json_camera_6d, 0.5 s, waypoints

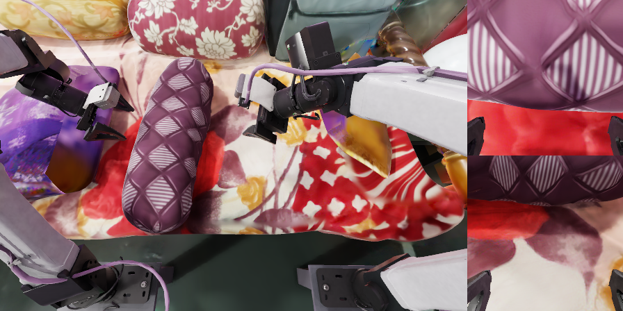R 42 -97 489, -61 7 79, 19 -95 23, 89. L -288 -88 538, 69 33 64, 2 88 -48, 90. Camera 648, -1 -45 -90
{"right": {"position": [0.042, -0.097, 0.489], "rotation": [-0.766, -0.290, -0.574, 0.188, -0.954, 0.232], "gripper": 0.089}, "left": {"position": [-0.288, -0.088, 0.538], "rotation": [0.723, -0.342, -0.601, 0.018, 0.878, -0.478], "gripper": 0.090}}

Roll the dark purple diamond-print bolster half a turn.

{"right": {"position": [-0.011, -0.082, 0.516], "rotation": [-0.682, -0.378, -0.626, 0.094, -0.894, 0.438], "gripper": 0.089}, "left": {"position": [-0.295, -0.077, 0.572], "rotation": [0.708, -0.331, -0.623, 0.013, 0.889, -0.457], "gripper": 0.090}}
